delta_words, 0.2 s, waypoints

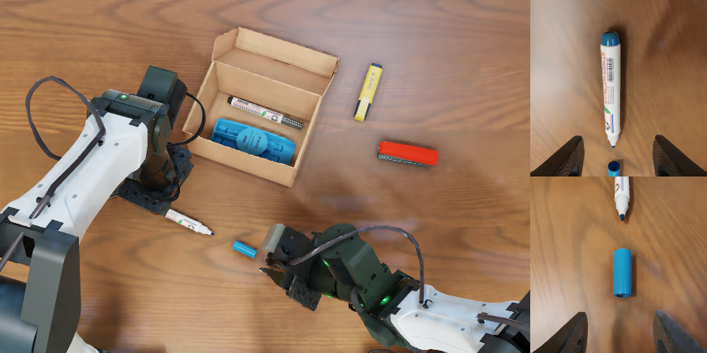R 35 870 159, -71 63 32, 41 0 91, 39. L -130 831 249, 6 100 -8, 43 5 90, 42. Camera 914, 3 95 32, 100 -3 0

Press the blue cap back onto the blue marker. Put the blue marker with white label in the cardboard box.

R right 0 tipaway 0 open 1 L left 4 up 3 near 2 tipaway 1 tipright 3 open 1
